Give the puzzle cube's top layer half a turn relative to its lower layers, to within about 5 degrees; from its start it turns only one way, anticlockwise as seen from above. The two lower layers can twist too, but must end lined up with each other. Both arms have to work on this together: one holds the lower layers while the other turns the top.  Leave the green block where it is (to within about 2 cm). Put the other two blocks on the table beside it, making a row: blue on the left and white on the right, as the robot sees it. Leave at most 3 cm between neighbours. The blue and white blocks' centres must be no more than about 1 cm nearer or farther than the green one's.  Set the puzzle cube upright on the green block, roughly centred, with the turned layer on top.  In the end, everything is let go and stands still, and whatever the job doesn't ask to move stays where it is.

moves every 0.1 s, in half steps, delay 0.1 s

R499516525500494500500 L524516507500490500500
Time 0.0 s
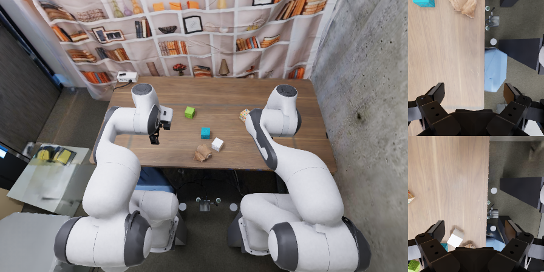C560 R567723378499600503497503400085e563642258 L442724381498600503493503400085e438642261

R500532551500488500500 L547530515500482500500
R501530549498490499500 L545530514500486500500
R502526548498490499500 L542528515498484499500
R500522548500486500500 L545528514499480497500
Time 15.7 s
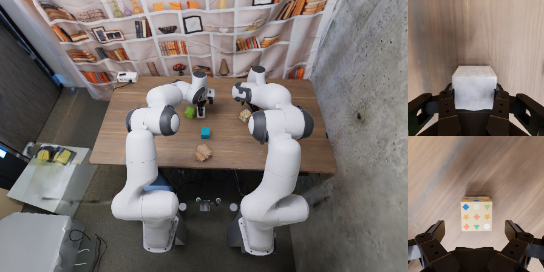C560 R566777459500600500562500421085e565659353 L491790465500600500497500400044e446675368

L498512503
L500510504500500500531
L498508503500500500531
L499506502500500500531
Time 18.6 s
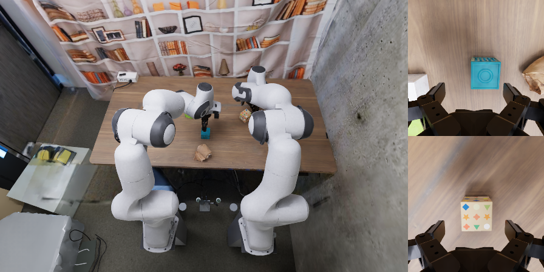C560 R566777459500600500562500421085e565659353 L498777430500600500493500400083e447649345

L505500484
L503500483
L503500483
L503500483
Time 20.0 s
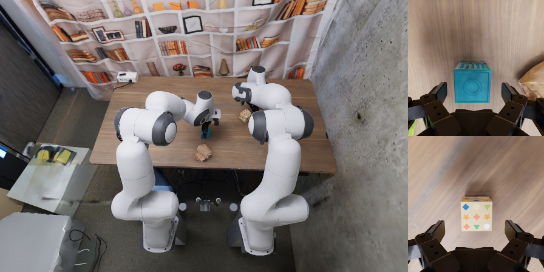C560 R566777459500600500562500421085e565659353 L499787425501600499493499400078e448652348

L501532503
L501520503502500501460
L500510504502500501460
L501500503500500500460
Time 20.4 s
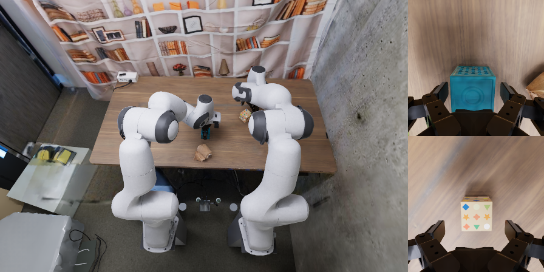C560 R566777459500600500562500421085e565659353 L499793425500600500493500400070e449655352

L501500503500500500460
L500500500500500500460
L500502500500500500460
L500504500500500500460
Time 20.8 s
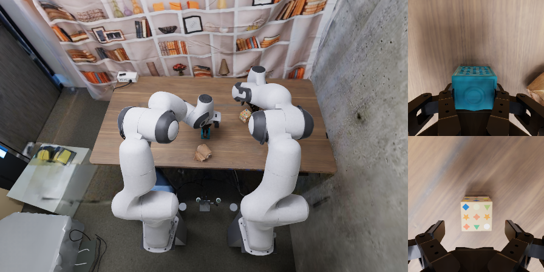C560 R566777459500600500562500421085e565659353 L499793425500600500493500400045e449655351

L500502500500500500460
L500502500500500500460
hold
L500466500
L500428500
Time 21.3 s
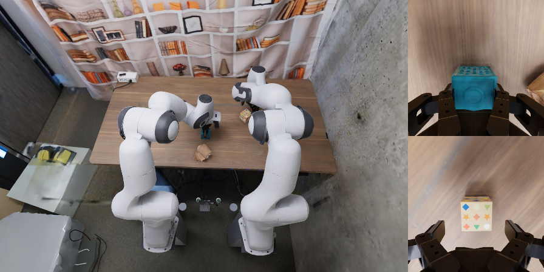C560 R566777459500600500562500421085e565659353 L499792425500600500493500400045e449654350

L499386497
L499374495
L500430493
L498480496
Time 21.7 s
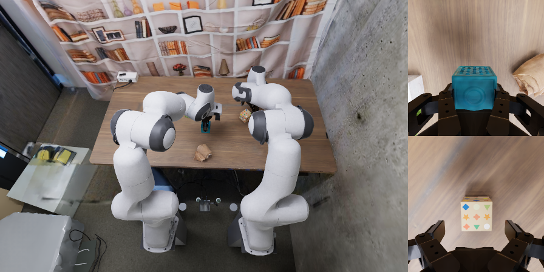C560 R566777459500600500562500421085e565659353 L499772425500600501493501400045e448647341

L499512497
hold
L500490500
L500492500
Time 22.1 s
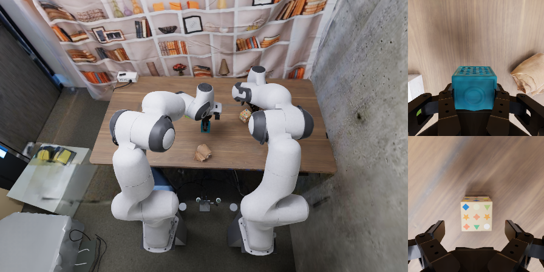C560 R566777459500600500562500421085e565659353 L499773425500600500494500400045e447646340

hold
hold
hold
L477498519
L455498541
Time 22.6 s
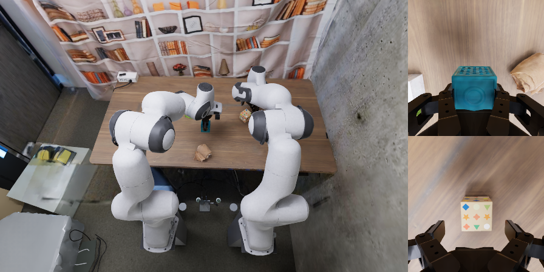C560 R566777459500600500562500421085e565659353 L499772425500600500493500400045e447646340

L462500538
L468502535
L468500535500498500490
L447496552
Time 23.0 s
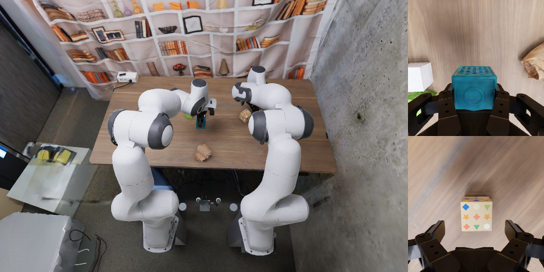C560 R566777459500600500562500421085e565659353 L491772433500600500494500400045e445647343

L443500555
L453502549
L454500547
L468500532
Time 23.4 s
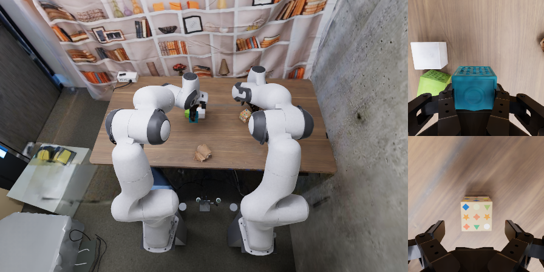C560 R566777459500600500562500421085e565659353 L479771443500600500495500400045e442650347

L468500532
L464498539500498500490
L446498554
L463502536
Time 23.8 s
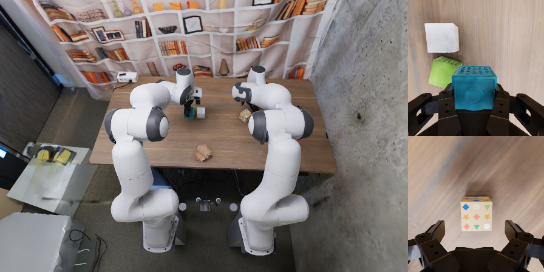C560 R566777459500600500562500421085e565659353 L471771451500600500496500400045e440653350

L473502531
L467500537
L446500554
L463504536
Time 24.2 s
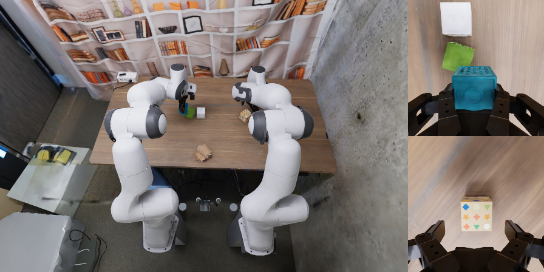C560 R566777459500600500562500421085e565659353 L462771459500600500496500400045e437657354

L479526525498498499490
L483546522
L470558531
R501516498500498500493 L483554522
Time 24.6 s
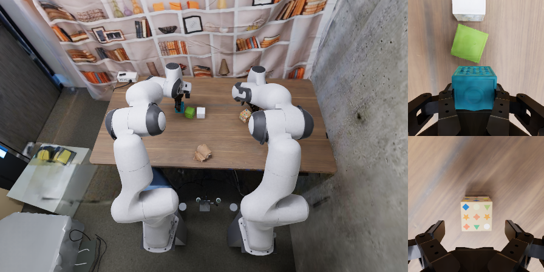C560 R566777459500600500562500421085e565660353 L456778465500600499497499400045e435662359

R502530497500498500493 L501540505
R501536498 L505534499
R501528498 L500532500
R500514500 L496522502
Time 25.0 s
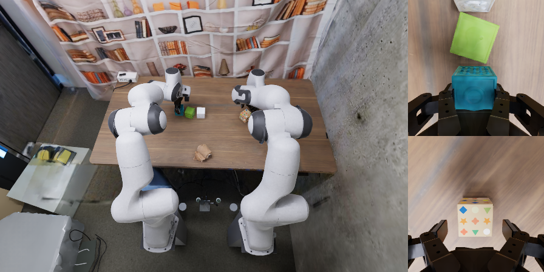C560 R566782459500600500562500422078e565661355 L455786466500600499497499400045e435668363

R503512499 L501516503
R502512501 L502514504
R500514500 L501516503
R500512500 L499516502
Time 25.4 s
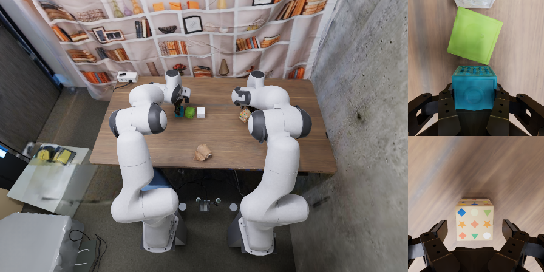C560 R567785458500600500562500422078e565662356 L455790466501600499497499400045e434669365

R500512500 L499514502
R502510501 L502512501
R500506500500500500460 L502510501502500501530
R500504500500500500460 L501506503502500501530
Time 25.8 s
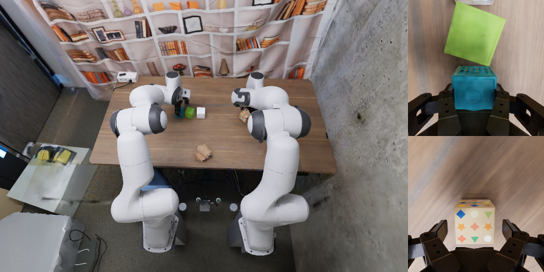C560 R567787458500600500562500422076e565663357 L455792466500600499497499400045e434671366

R500502500500500500460 L501502503502500501530
R500502500500500500460 L500502500500500500522
R500500500500500500460 L502502501500500500513
R500502500500500500460
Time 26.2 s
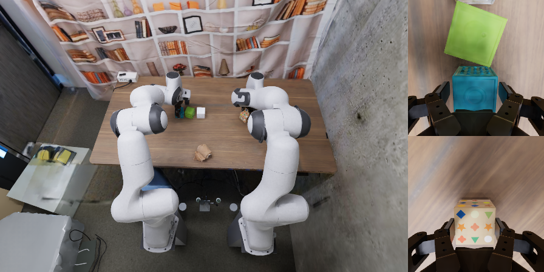C560 R567787458500600500562500422053e565663357 L455793466500600500497500400072e435671366

R500502500500500500460
R500502500500500500460
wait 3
R500470500 L500468500
R500438500 L500436500
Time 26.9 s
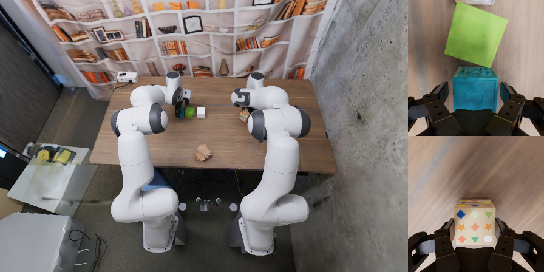C560 R567787458500600500562500422053e565663356 L455793467500600500497500400074e435670365

R498398499500504500490 L500418496499500490500
R496384495498508499490 L503430490499498478500
R478410487498512499490 L501460487501498470500
R461436480498512499490 L504472486502498473500
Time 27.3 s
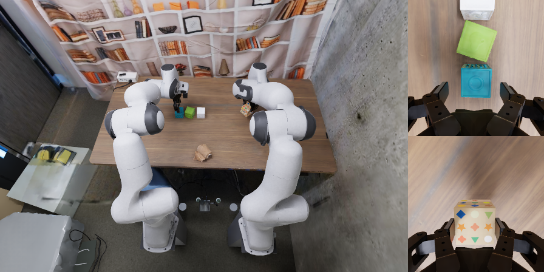C560 R566769458500600500559500419053e564656350 L455778467509600500498500400074e432664361

R455452478500512500490 L512474486502498476500
R451464474500512500490 L513476485502500476505
R445474471500514500490 L509478480502500473505
R434486466498514499490 L509478477502498473500
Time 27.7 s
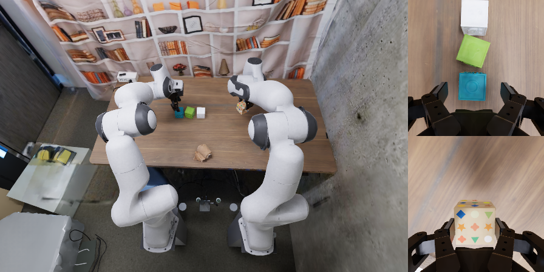C560 R556760454500600500551500414053e562651344 L457773464527596502500502400078e426661357

R433486468501512498490 L511478476501498475500
R439482469501512498490 L517482475502498476500
R439484469500514500490 L516486472502500476500
R438486471500514500490 L514488471503498474500
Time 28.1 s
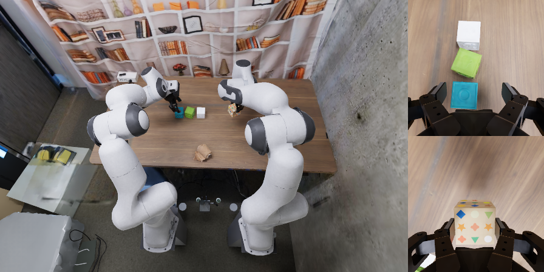C560 R542758448500600500542499409053e558648340 L459770460544590503502503400079e421659353

R436486470500512500490 L514488471501498475500
R437484468500512500490 L514490471502498476500
R437484468500512500490 L514490471502500476506
R439484469501514498490 L514490471503498474506
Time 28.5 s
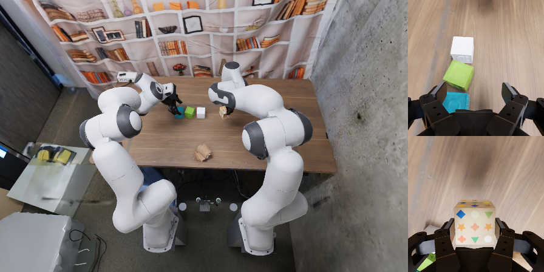C560 R528756443500600499534500406053e554646336 L462768455559581505504503400080e415658350

R439486469501514498490 L513490473502498473500
R437484468500512500490 L516490472502498473500
R437484468500512500490 L516490472503500474500
R441484470500514500490 L514490471502498476500
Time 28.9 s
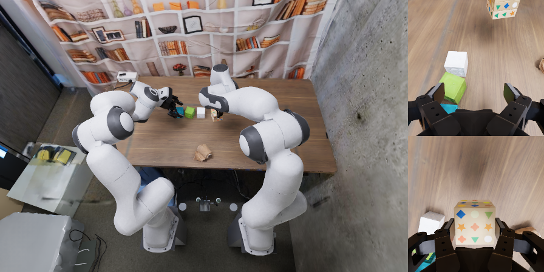C560 R514754437500600500524500403053e551645333 L465766450573568507506503400085e409658347

R439484469500514500490 L516490468503498471500
R439486469498512499490 L520488465503498467500
R463490481498508499490 L512492475502498476500
R488492493 L511492474502498476500
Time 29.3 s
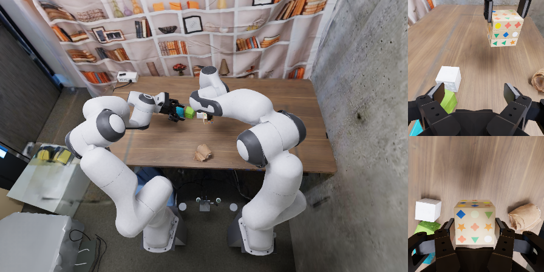C560 R501753431500600499515499401053e549644331 L468765443585552509509503400085e402660344

R508494502 L520484470504498470500
R506496501 L523486460503496463500
R499494497 L514490460503496463500
R499494497 L511488476503498479500
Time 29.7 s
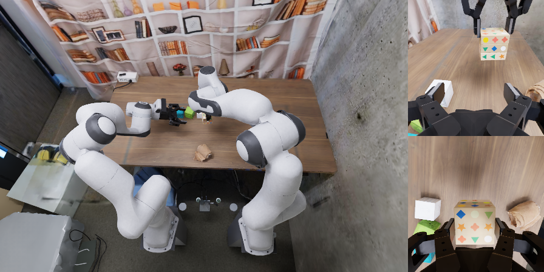C560 R501752431500600499514499401053e549644331 L471763437594532511512502401085e394664342

R501494498 L511490481503498483500
R501496498 L514486480502498480500
L515490474502498476500
L503498483501498487500
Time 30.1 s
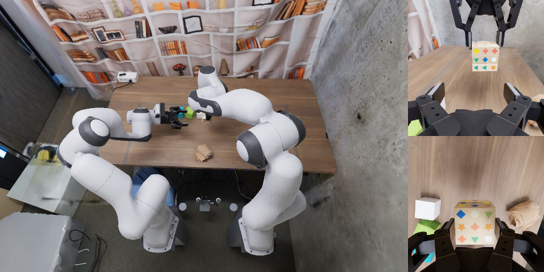C560 R501752431500600499514499401053e549644331 L474761432598517513513501401085e389668341

L504492489502500489500
L510488490502500489500
L508494486501498487500
L505496484503498488500
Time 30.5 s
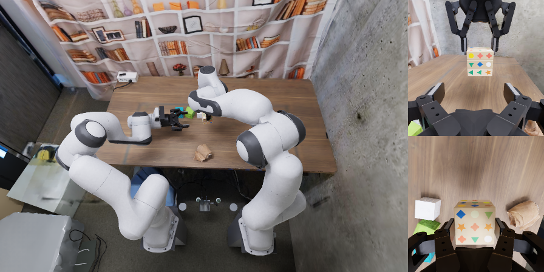C560 R501752431500600499514499401053e549644331 L475760430599509514514500401085e385672340

L505492484503500488500
L505492487503500488500
L504496493501498494500
hold
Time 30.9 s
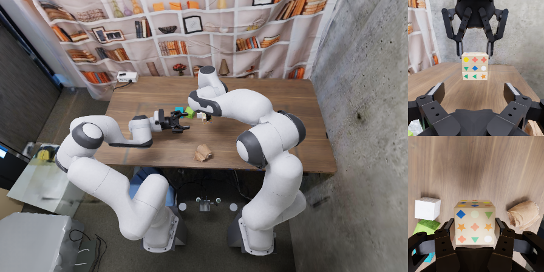C560 R501752431500600499514499401053e549644331 L476759427599501514514500401085e382675340

L500496500
L501494498
hold
hold
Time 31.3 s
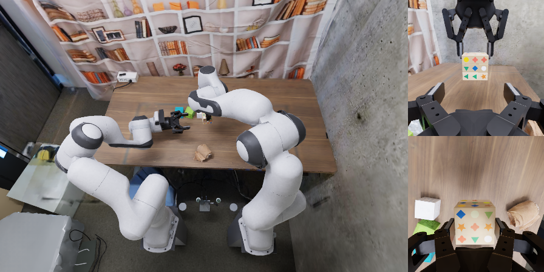C560 R501752431500600499514499401053e549644331 L476759427599500515515500401085e382675339

hold
hold
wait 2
L529500505
L559502509
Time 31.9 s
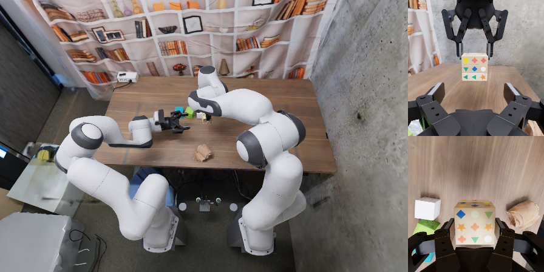C560 R501752431500600499514499401053e549644331 L477759427599500515515500401085e382675340

L574506513
L568508514
L552502514
L550502510
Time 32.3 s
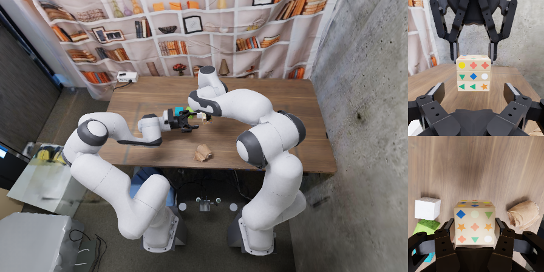C560 R501752431500600499514499401053e549644331 L490759429599500515515500401085e386676345

L543504509
L526504508
L517502507501500498495
L518500506501500498495
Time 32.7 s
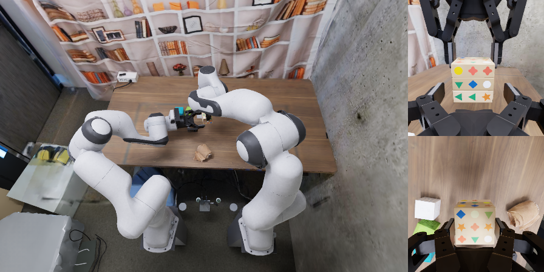C560 R501752431500600499514499401053e549644331 L498759430599500515515500401084e388678349

L522502506
L522502506
L515502506
L513502505
